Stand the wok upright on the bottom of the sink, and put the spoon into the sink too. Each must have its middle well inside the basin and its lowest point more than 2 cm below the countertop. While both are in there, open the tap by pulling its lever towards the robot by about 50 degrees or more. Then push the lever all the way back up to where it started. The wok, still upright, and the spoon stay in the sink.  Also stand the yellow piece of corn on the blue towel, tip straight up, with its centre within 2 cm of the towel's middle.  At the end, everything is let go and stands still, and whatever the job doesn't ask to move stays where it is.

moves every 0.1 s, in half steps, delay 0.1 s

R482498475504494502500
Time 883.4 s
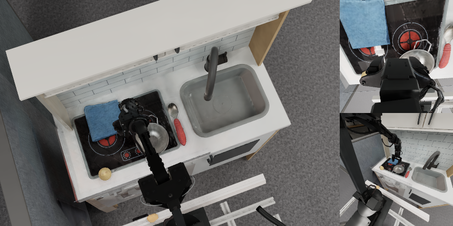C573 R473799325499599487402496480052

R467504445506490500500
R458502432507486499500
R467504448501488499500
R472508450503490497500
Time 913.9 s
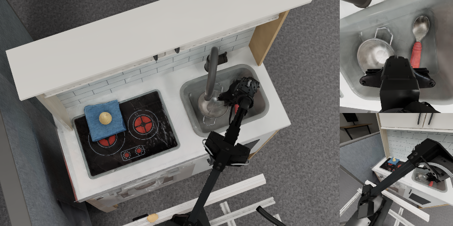C573 R543821352474597496404474492006

R492524497
R492524494503500503495
R493524496
R492522494501502504495
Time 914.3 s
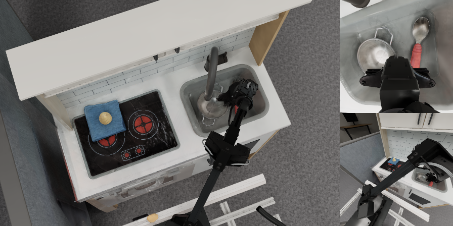C573 R543823352475597499404475492006

R493516496501502504519
R496512496500500503519
R494510497500500503513
R494512494
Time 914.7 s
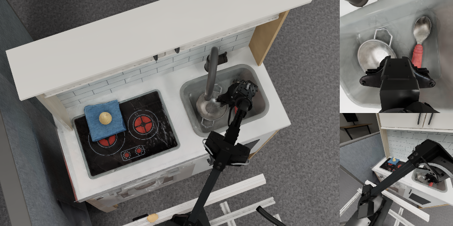C573 R543824352474597500404474492022

R496512496
R496510496
R496508496
R499506496
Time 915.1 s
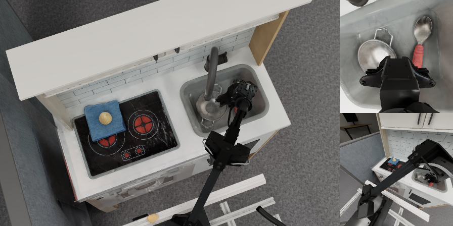C573 R542825352474596500404474492023

R499506499
hold
hold
hold
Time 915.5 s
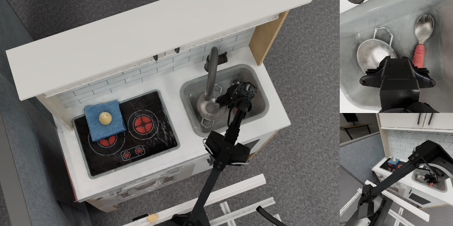C573 R542826351473596500404473492023

hold
R514456503
R525416506500502500500
R528418512503518503500
R530428526510534504500
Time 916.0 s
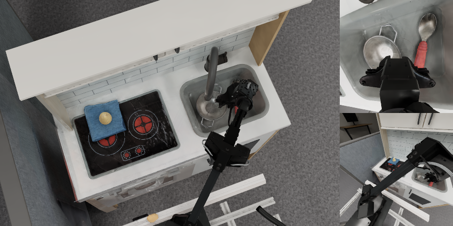C573 R542820351471596498405471493023

R529444522508538509500
R526448519505538509500
R525444523505538509500
R525442523507536507500
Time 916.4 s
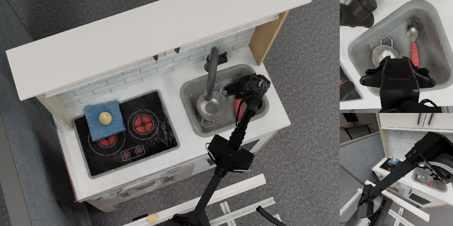C573 R546810356466594510408465517023

R523446522507536507500
R522444523507536507500
R516448526505536509500
R512454527507536510500
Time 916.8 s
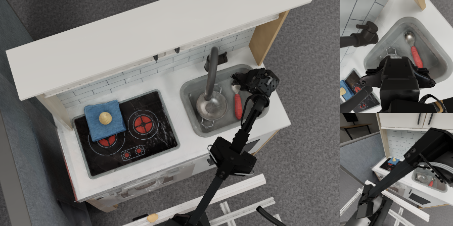C573 R550801361465591523418458539023

R503460530508536509505
R501464533508536506505
R493468537508536506508
R486472538508534506506
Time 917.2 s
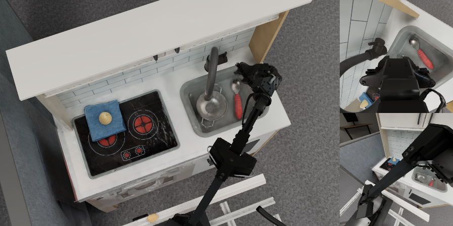C573 R551795366466587536435451558028

R478476540510534507508
R468478544510534507506
R465482544507534507508
R465486542507532507506
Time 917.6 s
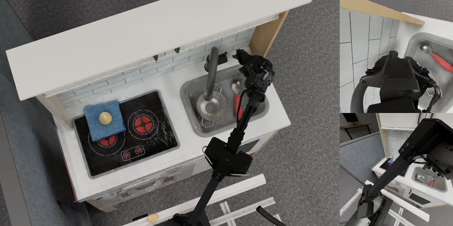C573 R549790375474582551455443569038

R471500536506526506507
R475512529504522504505
R483512517501512504500
R487518504
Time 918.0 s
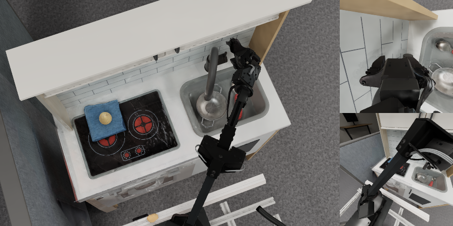C573 R544789382481578560471437572046

R497526500
R499526499
R499522499
R497518500
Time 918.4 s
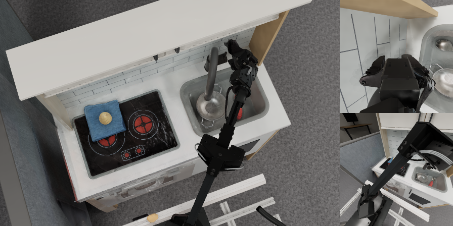C573 R543793382481578560473437573046

R499518501
R497518500
R497518500
R497512500
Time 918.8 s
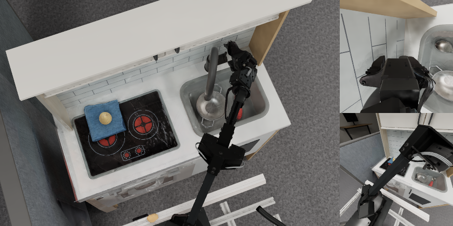C573 R543796382481578560473437573046

R497506500
R497502500
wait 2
R497502500
R496502498
R497502500
hold
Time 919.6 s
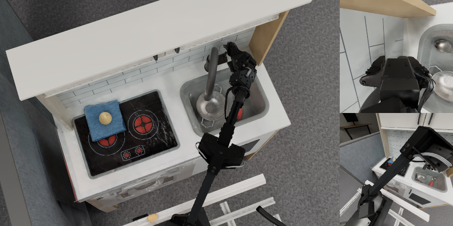C573 R543797382481578559473438573046

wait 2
R504506493
R512516486
R516508474503502500490
R523494467507502502490
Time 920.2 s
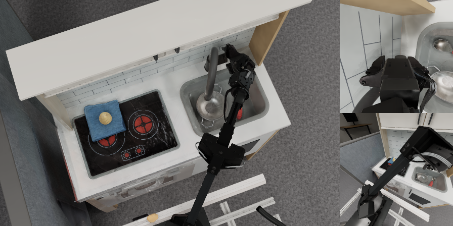C573 R542800381479578559472437573044

R521498467514502506486
R523508472520504509491
R520514478518504508489
R517516483514504506493
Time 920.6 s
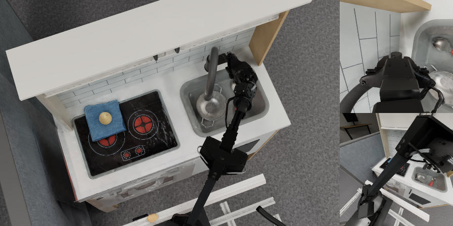C573 R543800377475569568473428563028

R513512488510506504495
R510512488504506502500
R496502501
R483488519
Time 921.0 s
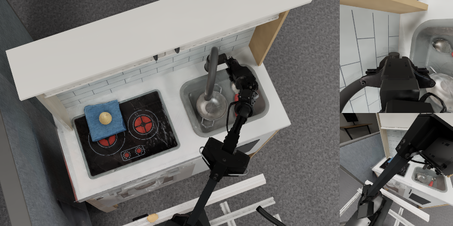C573 R543801376474563573476423558023

R480478519496500498500
R486472511493498496500
R487466518490498493500
R492464524486498491500
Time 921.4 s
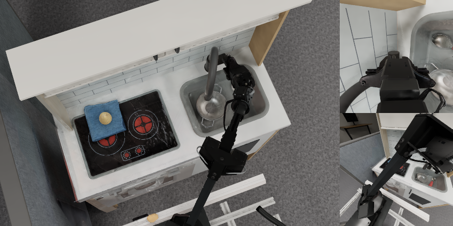C573 R542801377477569569479427565022

R494466528489496491500
R489480527492496494500
R489482524493496496500
R490484518496496496500
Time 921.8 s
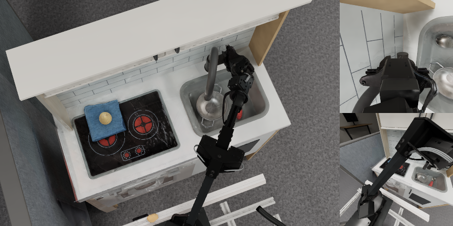C573 R541797381480575563477434571022

R491488517
R490492518497498497500
R491492520
R491496520496498496500
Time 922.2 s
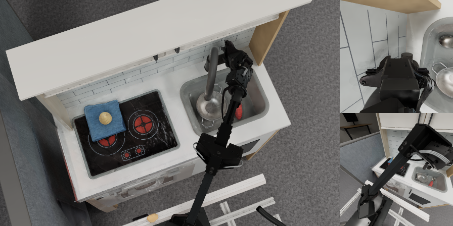C573 R540796383480578560475437574022

R491494514
R490496512
R491496511
R491494511506498497500
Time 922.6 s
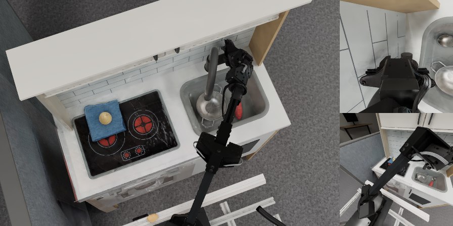C573 R541796383480580557476440576022

R490494512506498497500
R491494511504496496500
R491494511504496496500
R491494511
R491494511
R504470496496508496500
R519446479486518494500
R528464468482522487500
R542478466485524481500
R542498463483524483500
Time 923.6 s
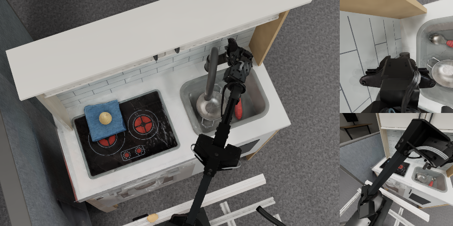C573 R544791380492585552483447583022

R542510457481526485500
R541510456481526485500
R538508456481526483500
R531508451479528484500
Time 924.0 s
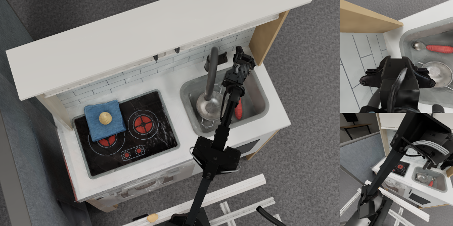C573 R550794373509591540494460591022

R524508450478526485500
R511506439479522490500
R499506429482518495500
R499502429483516497500
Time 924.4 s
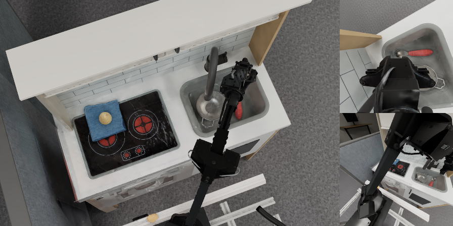C573 R554797362522595524509474596022

R490500432486514497500
R482500429484514498500
R479498432484514498500
R475498433484514498500
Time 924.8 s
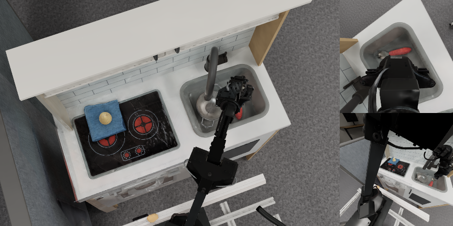C573 R551800348523597511520484597022

R471498431484514498500
R469498433484512498500
R462492440490508501505
R453486445496508507505
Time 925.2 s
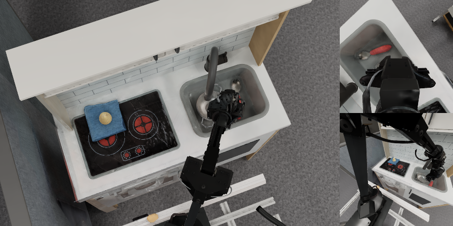C573 R545801335523597499529494595023

R450482451498508510500
R444478459501508513514
R439476462502506514513
R443476466504504513507
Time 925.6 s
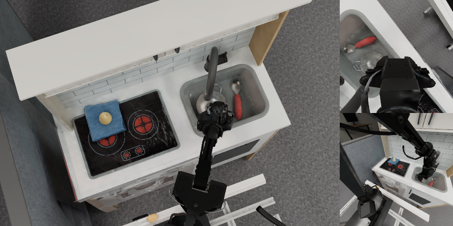C573 R534799326515599498534497594035

R464480479504502507500
R471484484503504506513
R471486481501504507513
R471486481501502507508
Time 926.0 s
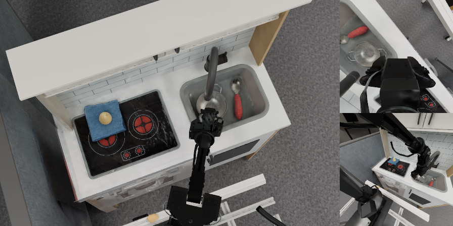C573 R527796322508600500535497593047

R475488485503502506500
R479490487500504506500
R483492488
R488492490500502503500
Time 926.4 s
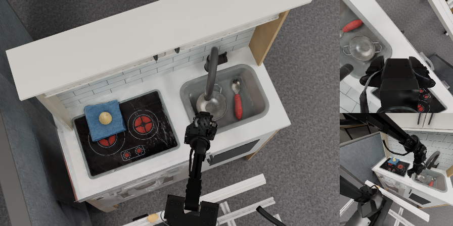C573 R522794320504600502537497593051

R486492488
R488492490500502503500
R488494490
R492494491
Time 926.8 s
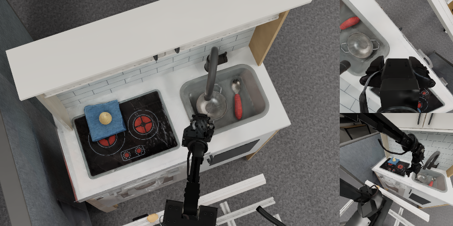C573 R519793319502600502537497593051

R496496493
R499498496
R499498496
R499498496
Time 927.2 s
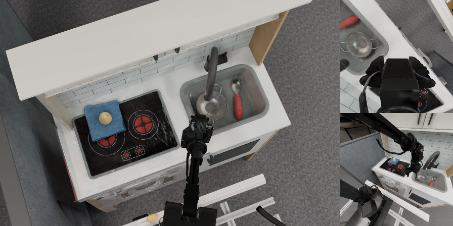C573 R519793318502600502537497593051

hold
hold
hold
hold
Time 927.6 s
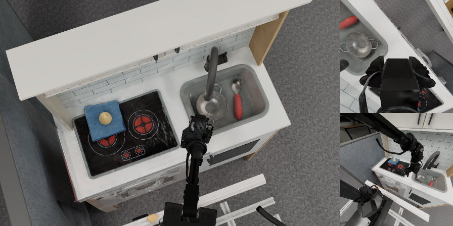C573 R519793318502600502537497593051

hold
hold
hold
hold
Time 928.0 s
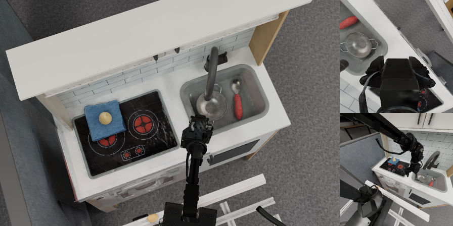C573 R519793318502600502538498593051

hold
hold
hold
hold
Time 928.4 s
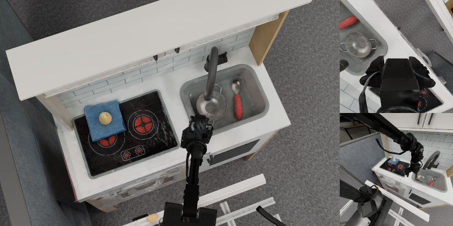C573 R519793318502600502538498593051

hold
hold
hold
hold
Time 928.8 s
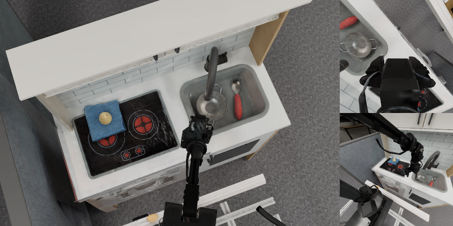C573 R519793318502600502538498593051

done
